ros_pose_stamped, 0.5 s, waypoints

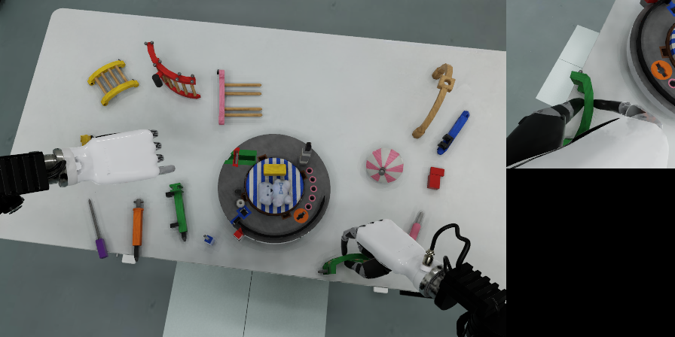R 247 -159 32, -25 60 -76, 93 37 -1, 8, tips -25 139 199, -32 167 213, -39 127 163, -60 130 156, -82 134 150. L 361 212 111, 3 -9 -100, 27 -96 10, 62, tips 27 103 189, 28 197 197, 37 127 148, 58 132 142, 80 136 135. Camera 184 -1 773, 29 4 -96, 9 -100 -1
right_pose: {position: {x: 0.2465, y: -0.1589, z: 0.0321}, orientation: {x: -0.531, y: -0.774, z: -0.189, w: 0.289}}
right_gripper: {position: 0.0080}
right_thumb: {thumb_x: -0.0251, thumb_y: 0.1390, thumb_z: 0.1987}
right_index: {index_x: -0.0325, index_y: 0.1671, index_z: 0.2132}
right_middle: {middle_x: -0.0390, middle_y: 0.1274, middle_z: 0.1631}
right_ring: {ring_x: -0.0603, ring_y: 0.1303, ring_z: 0.1561}
right_little: {little_x: -0.0816, little_y: 0.1338, little_z: 0.1503}
left_pose: {position: {x: 0.3614, y: 0.2118, z: 0.1109}, orientation: {x: 0.990, y: 0.135, z: 0.011, w: 0.047}}
left_gripper: {position: 0.0617}
left_thumb: {thumb_x: 0.0273, thumb_y: 0.1032, thumb_z: 0.1892}
left_index: {index_x: 0.0277, index_y: 0.1972, index_z: 0.1973}
left_middle: {middle_x: 0.0369, middle_y: 0.1270, middle_z: 0.1482}
left_ring: {ring_x: 0.0584, ring_y: 0.1320, ring_z: 0.1415}
left_little: {little_x: 0.0796, little_y: 0.1360, little_z: 0.1349}

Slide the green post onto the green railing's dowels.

right_pose: {position: {x: 0.2661, y: -0.1429, z: 0.0744}, orientation: {x: -0.532, y: -0.767, z: -0.196, w: 0.300}}
right_gripper: {position: 0.0000}
right_middle: {middle_x: -0.0389, middle_y: 0.1274, middle_z: 0.1630}
left_pose: {position: {x: 0.3617, y: 0.2119, z: 0.1110}, orientation: {x: 0.990, y: 0.136, z: 0.011, w: 0.046}}
left_gripper: {position: 0.0656}
left_thumb: {thumb_x: 0.0274, thumb_y: 0.1034, thumb_z: 0.1892}
left_index: {index_x: 0.0278, index_y: 0.1966, index_z: 0.1975}
